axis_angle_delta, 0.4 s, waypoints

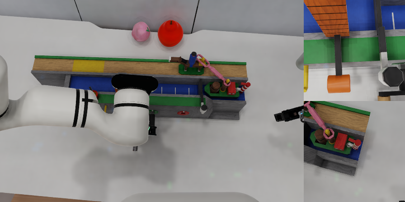R 342 -275 171, 20 7 -98, 33 -94 0, 39. L 306 86 51, 16 2 -99, 2 -100 -1, 17. Camera 112 40 771, 38 2 -93, 6 -100 0

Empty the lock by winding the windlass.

right position: 0.0 0.0 0.0; rotation: 0.46 -0.85 -0.26 0.1; gripper: 3.9
left position: 1.0 0.0 0.1; rotation: 0.12 -0.72 -0.69 0.3; gripper: 0.1
